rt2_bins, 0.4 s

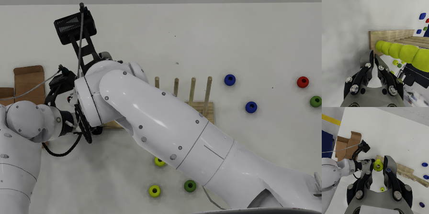R 581 137 240, 56 19 -81, 31 -95 -1, 28. L 544 159 18, 21 -64 -74, -7 -77 64, 0. Camera 190 40 1052, 35 -3 -94, -8 -100 0

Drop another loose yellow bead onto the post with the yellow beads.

0 128 128 126 128 128 128 219 128 128 128 128 128 128 255
